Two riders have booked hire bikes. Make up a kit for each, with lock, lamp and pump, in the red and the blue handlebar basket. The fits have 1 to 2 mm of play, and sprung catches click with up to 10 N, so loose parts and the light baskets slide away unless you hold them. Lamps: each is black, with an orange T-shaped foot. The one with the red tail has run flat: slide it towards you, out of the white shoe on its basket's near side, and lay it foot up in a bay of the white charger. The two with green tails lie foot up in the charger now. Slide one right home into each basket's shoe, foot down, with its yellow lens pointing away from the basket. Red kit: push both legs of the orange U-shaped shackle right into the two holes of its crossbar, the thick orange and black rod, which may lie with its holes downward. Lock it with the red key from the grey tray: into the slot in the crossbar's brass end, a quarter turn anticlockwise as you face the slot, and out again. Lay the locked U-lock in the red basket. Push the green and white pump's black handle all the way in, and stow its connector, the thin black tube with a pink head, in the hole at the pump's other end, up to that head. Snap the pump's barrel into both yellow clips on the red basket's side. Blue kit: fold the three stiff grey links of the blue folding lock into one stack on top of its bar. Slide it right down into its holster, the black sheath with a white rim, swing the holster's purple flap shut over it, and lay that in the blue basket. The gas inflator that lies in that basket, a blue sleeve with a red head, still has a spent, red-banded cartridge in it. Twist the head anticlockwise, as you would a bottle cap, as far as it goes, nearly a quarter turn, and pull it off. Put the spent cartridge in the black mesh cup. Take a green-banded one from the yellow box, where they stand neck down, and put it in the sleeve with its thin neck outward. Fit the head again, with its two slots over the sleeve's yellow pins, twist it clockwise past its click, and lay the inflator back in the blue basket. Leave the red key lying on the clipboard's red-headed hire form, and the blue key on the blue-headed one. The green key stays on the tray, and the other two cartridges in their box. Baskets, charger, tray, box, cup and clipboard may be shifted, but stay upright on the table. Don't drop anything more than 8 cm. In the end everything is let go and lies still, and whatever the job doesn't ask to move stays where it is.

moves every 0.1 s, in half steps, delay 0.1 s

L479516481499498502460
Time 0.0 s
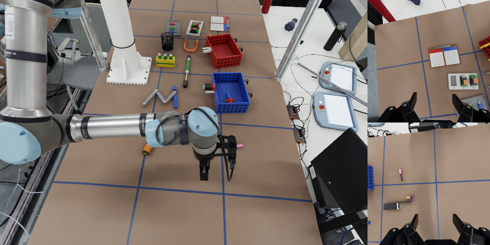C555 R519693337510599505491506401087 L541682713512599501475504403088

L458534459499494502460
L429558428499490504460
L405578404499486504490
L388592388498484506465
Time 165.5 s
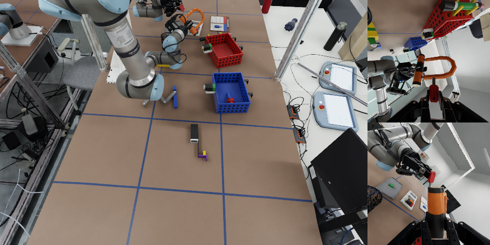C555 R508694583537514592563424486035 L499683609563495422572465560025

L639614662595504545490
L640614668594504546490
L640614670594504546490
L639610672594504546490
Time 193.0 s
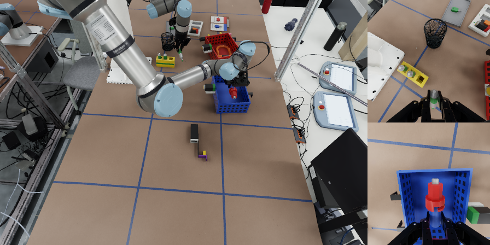C555 R568728477499598521400500496030 L494724549496600509590500543022

L559584490411498457490
L553590491414500460490
L551594494417500460490
L541602500435498469490
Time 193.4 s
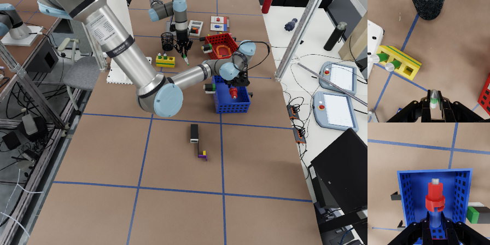C555 R568728477499598521400500496030 L502734547514595472590499543022

L530608501449498477490
L518596504467498487490
L509582505481500492490
L503558505491500495490
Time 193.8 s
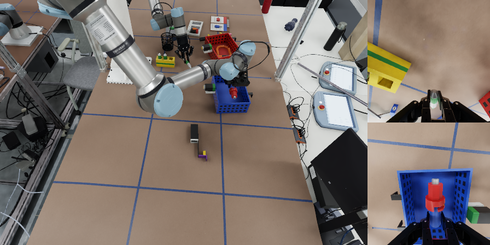C555 R568728477499598521400500496030 L506746547523586454590500544022

L502536504
L500522503
L500512500
L498506499
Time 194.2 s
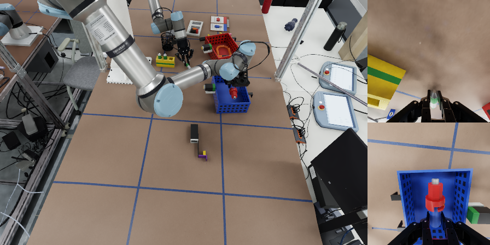C555 R568728477499598521400500496030 L506750547523585452590500544022

L498504499
hold
hold
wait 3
L500500500500500500522
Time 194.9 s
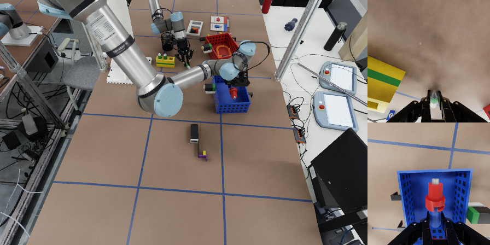C555 R568728477499598521400500496030 L506751547524585453590500544022

L500500500500500500522
L500500500500500500522
L500500500500500500522
L500500500500500500522
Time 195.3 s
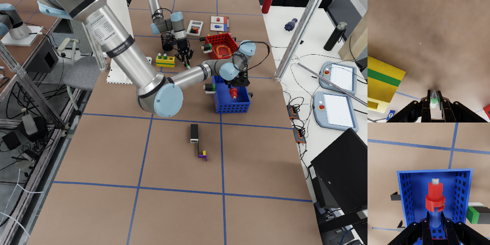C555 R568728477499598521400500496030 L506751547524585453590500544038

L500500500500500500507
hold
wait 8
R494492513501520493490 L502468501
R487482526503542487490 L502438501
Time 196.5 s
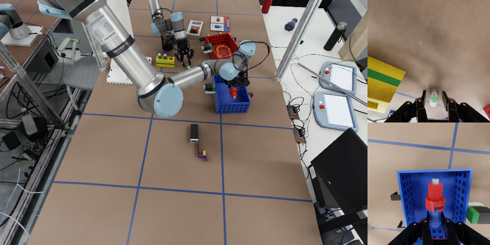C555 R568728477499598521400500496030 L506751547524585452590500544045

R479474539505566481490 L508398496501502496500
R471466549507582475490 L515370494502506491500
R468460556507592472490 L526342483504512482500
R466458559509598469490 L534322473504516475500
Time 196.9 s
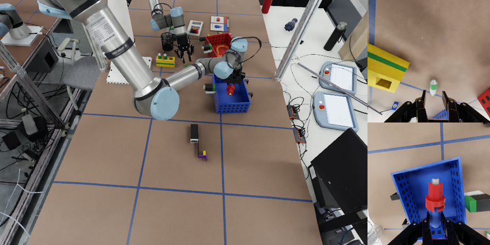C555 R566725482513597520403508524030 L506738546525584452590498543045

R466456559509600469490 L542306467505520468500
R463456560509602469490 L547298463506524464500
R461458559509604476490 L559298455510530455500
R461462559511606483490 L570304451515536446500
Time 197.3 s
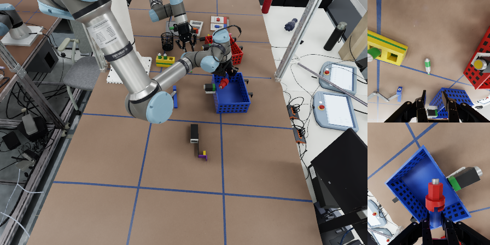C555 R562720489533593514423518561030 L511716541531582452593485534045

R458470559513606493490 L582350445520544437500
R459474562516604502490 L592396443526548429500
R459484562520602516490 L589462449528546430500
R460492560524598527490 L586514456529544434500
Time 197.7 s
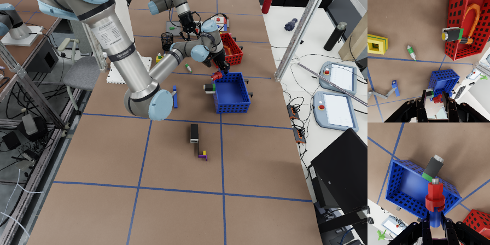C555 R557716497537593502462513591030 L522699534545575452588455512045

R461502559529592541490 L563528469523532452500
R462512554533588549490 L539528480516522467500
R465516551538582555490 L522518489509512482500
R467518548540580560490 L511510496505506491500
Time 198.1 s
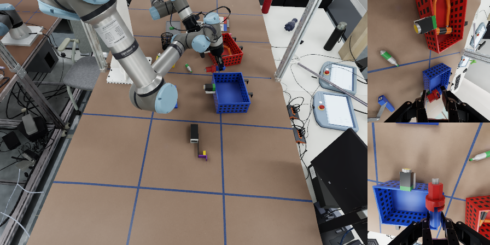C555 R552717504523597503493498600030 L528702531552571452581441499045

R469518549541578561490 L504506498
R469518549543578562490
R470518550544576563490
R470518550543576565490
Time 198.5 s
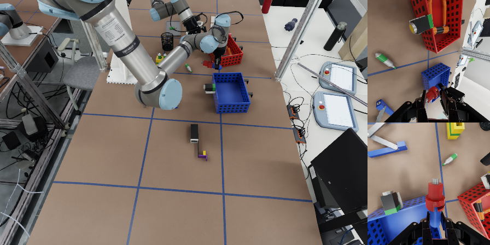C555 R548719510501599517527483595030 L529703531552570452579439497045

R471516549543576565490
R470516548543574565490
R472514544541570561490
R473514540539566557490
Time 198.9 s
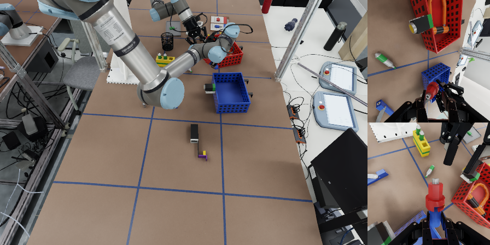C555 R544722516484591537560479577030 L529703531552570452579439497045

R480510528528548542490
R488506516519532528490
R493502505510518516490
R499500502504508508490
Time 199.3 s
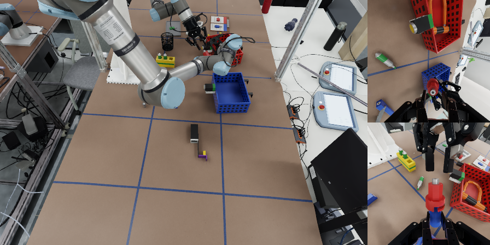C555 R541723520478583551577483561030 L528703531552570452580439498045

hold
hold
hold
hold
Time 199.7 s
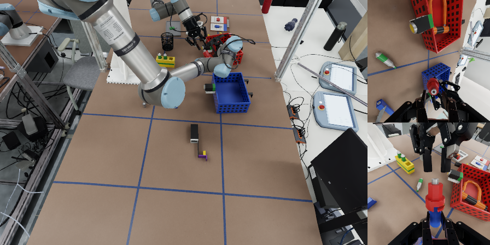C555 R541723520477582552578484560030 L528703531552571452580439498045

hold
hold
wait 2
L513512487500502500506
L524526476501504498506
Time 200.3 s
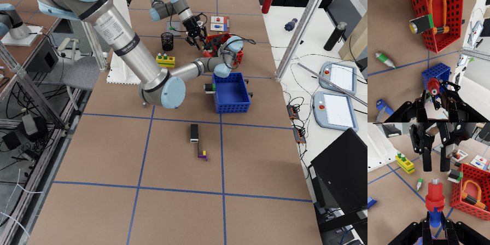C555 R542723520477583552578484560030 L528703531552571452580439498045

L535538466501504498506
L541546461501502498506
L539544464
L535540469
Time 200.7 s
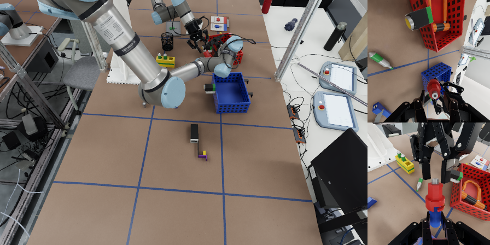C555 R542723520477583552578484560030 L532708527552571452579439496051

L525528479
L517518485
L509508492
L507504495
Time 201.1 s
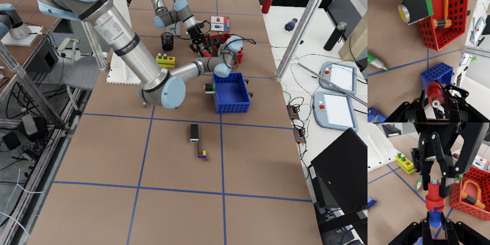C555 R542723520478583552578484560030 L535711525552571452579439496051

L504500498
hold
hold
hold
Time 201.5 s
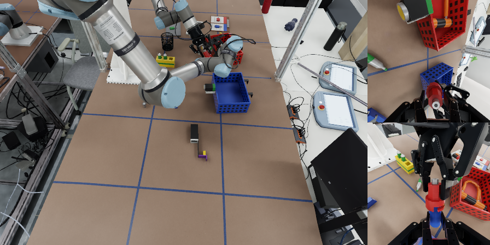C555 R542723520477582552578484560030 L535711524552571452579439496051

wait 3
L500500500500500500460
L500500500500500500460
L500500500500500500460
hold
